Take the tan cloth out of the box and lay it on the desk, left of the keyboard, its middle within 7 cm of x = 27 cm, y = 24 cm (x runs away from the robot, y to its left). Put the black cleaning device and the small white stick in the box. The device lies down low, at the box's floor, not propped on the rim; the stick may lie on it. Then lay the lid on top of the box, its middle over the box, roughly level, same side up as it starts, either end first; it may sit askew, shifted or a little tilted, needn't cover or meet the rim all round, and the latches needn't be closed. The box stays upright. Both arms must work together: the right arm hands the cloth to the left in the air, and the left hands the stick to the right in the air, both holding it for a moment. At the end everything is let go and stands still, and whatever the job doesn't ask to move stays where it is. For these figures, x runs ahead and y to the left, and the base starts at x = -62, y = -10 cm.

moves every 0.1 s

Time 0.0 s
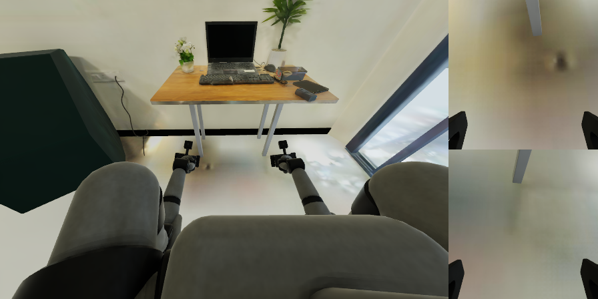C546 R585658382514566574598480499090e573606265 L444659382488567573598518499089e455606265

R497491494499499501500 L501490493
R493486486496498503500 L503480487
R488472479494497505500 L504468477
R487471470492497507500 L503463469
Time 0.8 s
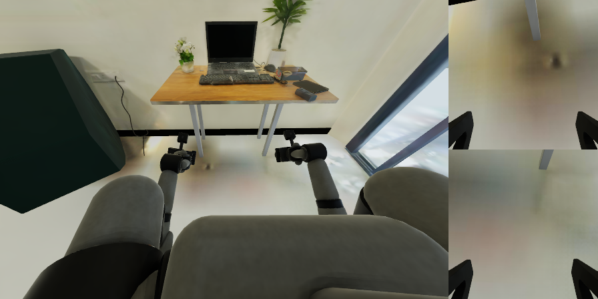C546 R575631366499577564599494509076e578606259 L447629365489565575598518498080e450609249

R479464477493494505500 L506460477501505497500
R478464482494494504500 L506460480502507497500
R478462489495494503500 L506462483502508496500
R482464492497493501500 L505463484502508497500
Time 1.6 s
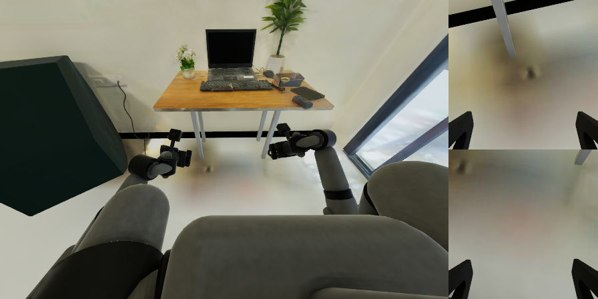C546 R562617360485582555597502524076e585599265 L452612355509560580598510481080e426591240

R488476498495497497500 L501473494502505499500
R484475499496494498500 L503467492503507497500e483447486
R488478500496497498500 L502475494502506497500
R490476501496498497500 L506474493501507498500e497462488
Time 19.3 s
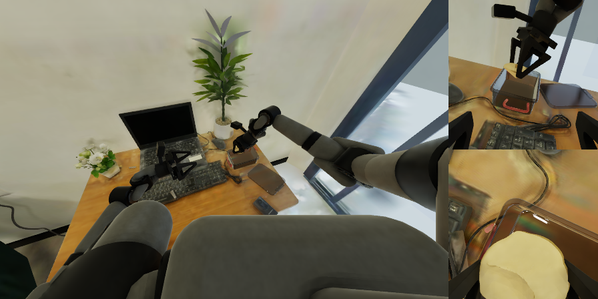C546 R514621370455588514569524569058e581565300 L466604343588500547546481413080e423590230

R487476490492501517500 L504499500497501499500
R485487488492501517500 L504499500497502500500
R481493486492500518500e507502495 L503499500497502500500
R483494486492500518500e507502494 L504499501497502499500
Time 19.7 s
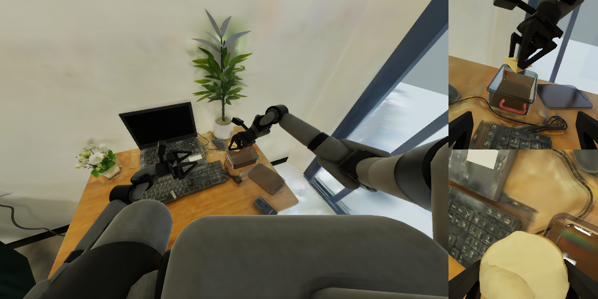C546 R507615366435576506560546565058e583566298 L467604343589500545544478413080e422589231

R485492488492500517500 L505500500497502499500
R484490490492501518500 L506500499497502499500
R482491488492501518500 L505499499496502499500
R482491487492500519500 L505500500496502499500
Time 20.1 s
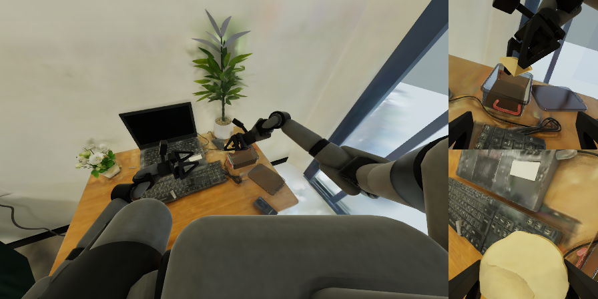C546 R500613361419558499547566559058e584570296 L468604343590500544542474413080e421589232

R482491487492500519500 L505499500497502500500
R482490488492501518500 L504499500497502500500
R482490489492501518500 L504499500497501500500
R482490488492500519500 L504499500497501500500
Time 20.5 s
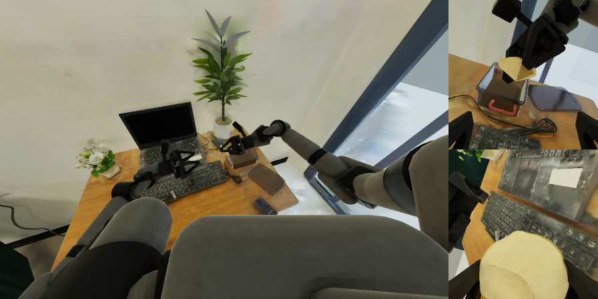C546 R494610356407537494529581551058e584576292 L470604343591500542540471413080e421589233

R480488489492500520500 L504499500498502499500
R481489489491501519500 L504499501498501500500
R482489490492501518500 L503499500498501500500
R484489491494500516500 L502500500
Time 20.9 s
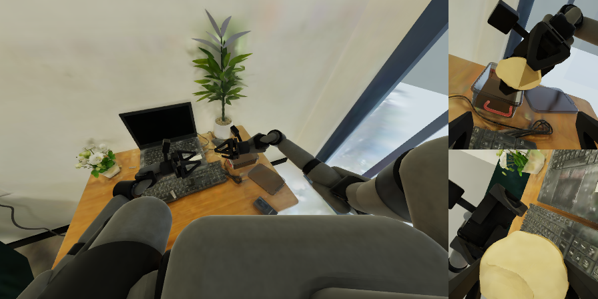C546 R487607352401513492508591542058e581582289 L471604343591500541538469413080e421588234

R488491494495500512500
R490492496496501510500 L502500500498501500500
R492492497496501509500
R492493496497500509500
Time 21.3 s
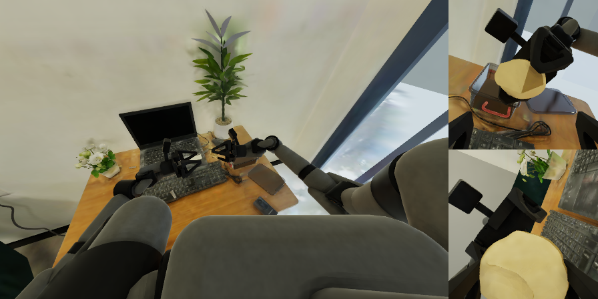C546 R484605350400500492497593536058e579585287 L471603343592500540538468413080e420588234

R493493497497500508500
R495494498498500506500
R495494498498501506500 L501500500
R494493498498501507500
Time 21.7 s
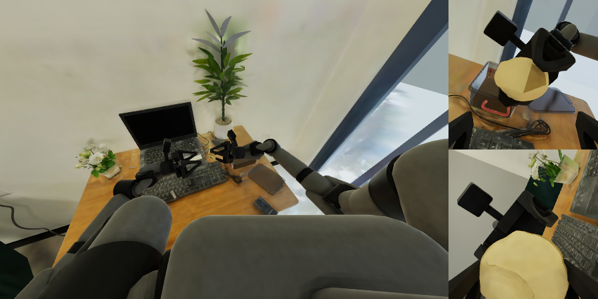C546 R482604349401492492490594534058e578587286 L471604343592500540537467413080e420588234

R495494498498500505500
R497495500
R499495500 Le497495502
R499495500 Le497495502
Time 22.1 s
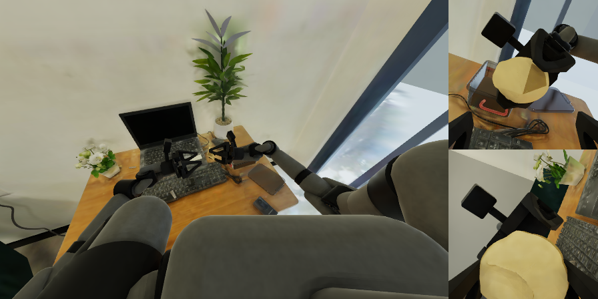C546 R481604348401490493488594533058e577588286 L472604343592501539537466413080e420588234

R499495500
R500496501 L500498501
R500496501 L500498501
R499497500
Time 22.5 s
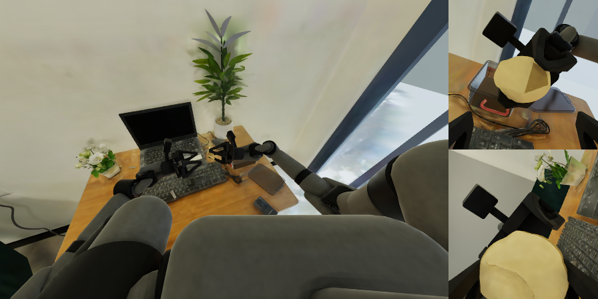C546 R481604348401489492487594532058e577588286 L472604343592501539537467413080e419587235

R499497500
R500498500
hold
hold
L507499504
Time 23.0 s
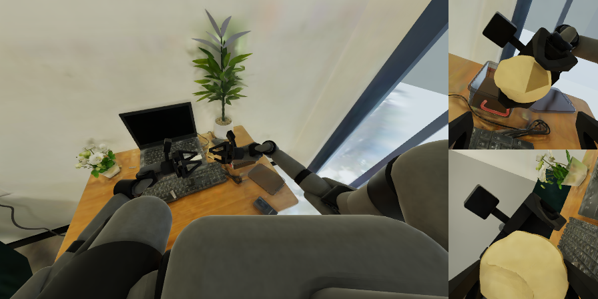C546 R481603348401489492487594532058e577588286 L472604343592500540537467414080e419587235

L515499508
L521498511
L520496512
L518495510
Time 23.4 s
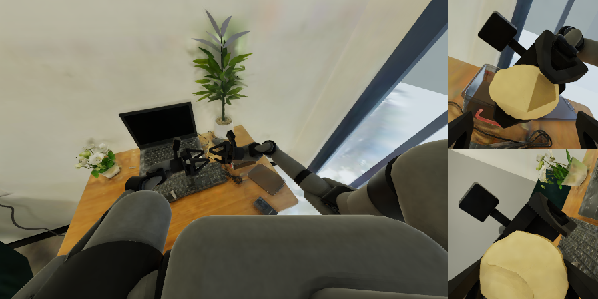C546 R481603348401489492487594532058e577588286 L480605346592500540537466414080e420588239

L515496509
L513497507
L510498506
L508498505
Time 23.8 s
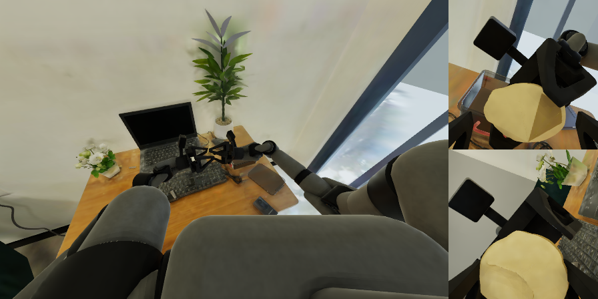C546 R481603348401489492487594532058e577588286 L485604349592500540537467413080e421589242

L507499504
L507500504
L507500504
L506499504
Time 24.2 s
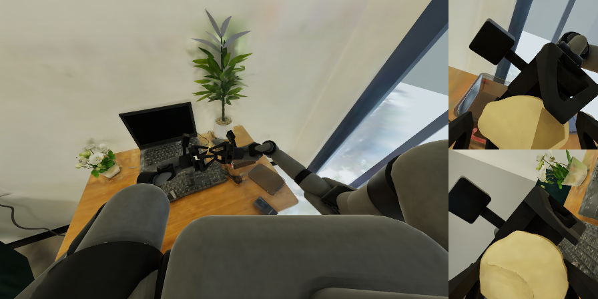C546 R481603348401489493487594532058e577588286 L487603350592499539537467413080e421590244

L503500503
L501500501
R499498499 L501500501499500501495
R499499499 L500500501499500501495
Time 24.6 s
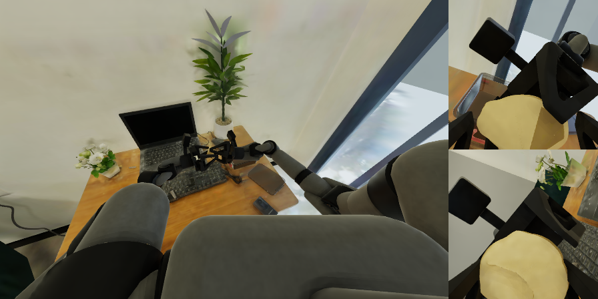C546 R481603349401489493487594533058e577588286 L488604350592500539537466413077e422590244

L500500501499500501491
L500499501500500500491
R499498499 L500499501500500500491
L500498501500500500491
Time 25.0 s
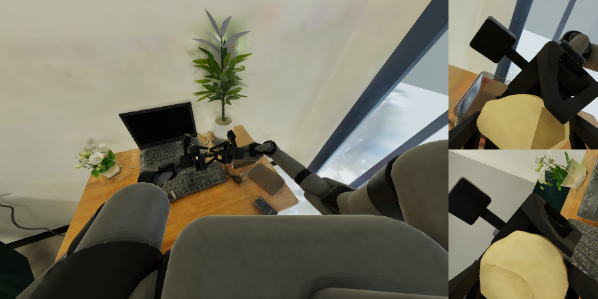C546 R481604349401489493487594533058e577588286 L488604350592500540537466414064e422590244

L500498500500500500491
L500498500500500500491
L500498500500500500491
L501499499500500500491
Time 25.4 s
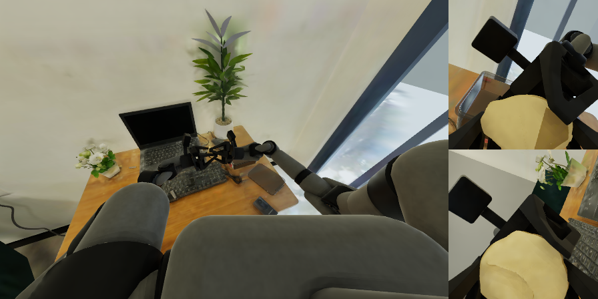C546 R481604349401489493487594532058e577588286 L488604351592501540538466414058e422590244

L501498499500500500491
L501498499500500500506
L501499499
hold
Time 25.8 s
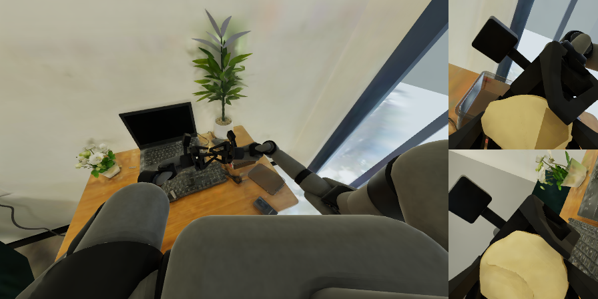C546 R481604349401489493487594532058e577588286 L488604351592501540538466414058e422590244

hold
L501498500
L501498500
L500498500
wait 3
R500499500500500500517
R500499500500500500517
R500499500500500500512
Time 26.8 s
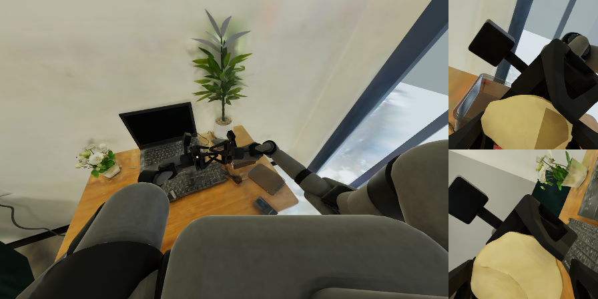C546 R481603349401488493487594532073e577588286 L488603350592500539537467413058e422590244

L498502500
L498502500
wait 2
R506500503 L488500496
R512500505 L478499491
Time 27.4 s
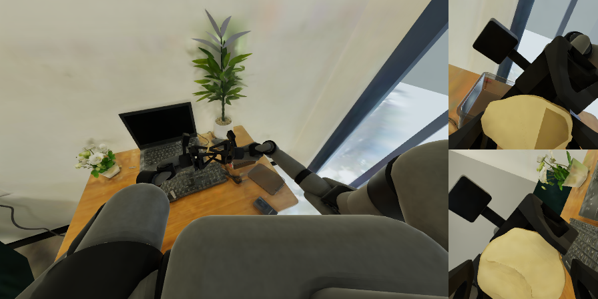C546 R481603348401487492486594532074e577588286 L485603350591501540538467414058e421590243

R517499508 L470500485499501501500
R522501510 L469502482499502502500
R523501510501501497500 L469502481498502503500
R524503505501500495500 L469503481497502507500
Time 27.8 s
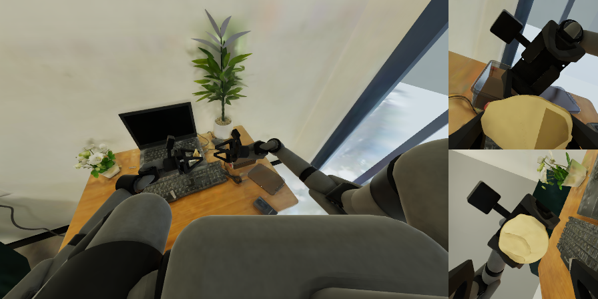C546 R488603350401489492487594532074e580585287 L472604345592506540540468414058e418586236

R525503503502500493500 L469506481496503510500
R525504501502500492500 L472507481495503511500
R520503497503499490500 L472508481494503512500
R517505492503499488500 L471509481493503514500
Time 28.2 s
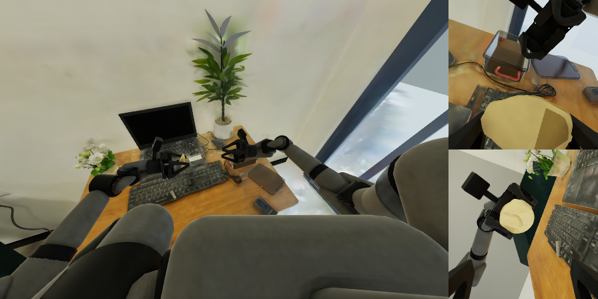C546 R495605349400500490497594535074e585582286 L459606339590523537543470415058e415581231

R512503493502500491500 L479508485495503511500
R512503493502500491500 L477509485495503512500e501497493
R512506490502499489500 L472510483494503515500e503498492
R511504492502499491500 L475504488496501512500
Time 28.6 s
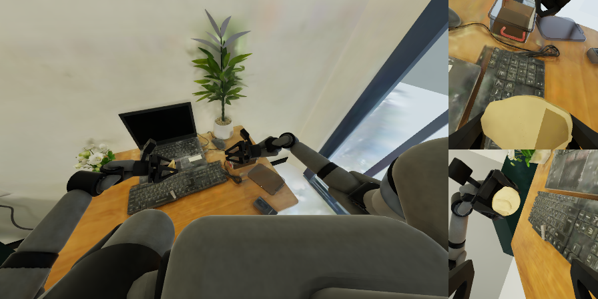C546 R499607346401513490508592538074e590580284 L448608334585542532545474415058e414578228

R511505491501500491500 L477505487495502511500
R512506489502500490500 L472510482493503514500
R510504490501499492500 L474507487495502513500e502500496
R511507490501499491500 L477506487495502512500e504502497
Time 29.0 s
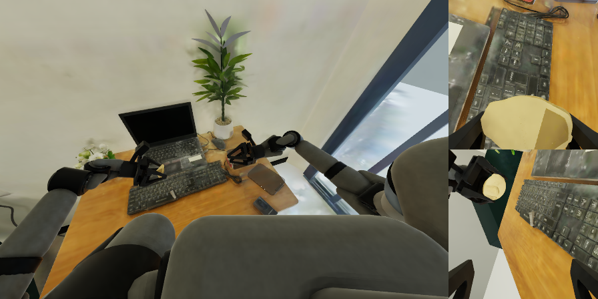C546 R502608342404525489519589541074e594578282 L438612328577559527548476415058e414577227

R512507489501499489500 L473506484495502513500
R510503491502499491500e507497494 L476502488497502512500
R511505491502500491500e507497494 L476506487495503512500
R512506490502500490500 L472509483493503514500
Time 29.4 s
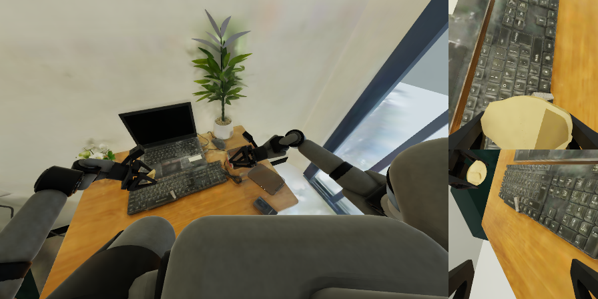C546 R506610339408538489530585543074e597576280 L427614324566572521550480416058e414576225

R511505490501500491500 L474505487496502512500e501499497
R511506490501499491500 L477505487496503512500e502501497
R511505489502499490500 L473506485495503513500
R511504491501499491500 L477503488496503512500
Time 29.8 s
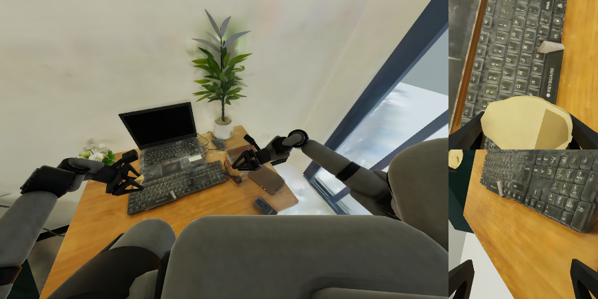C546 R509612334413549489539580545074e600574278 L416616319551584516551485415058e414575223

R511504491501499491500 L475504487495503512500
R512505490502499489500 L471507484494503514500
R510502491502499491500 L474504487496502512500e503501497
R511502492502500491500 L477505486495503512500e504504496
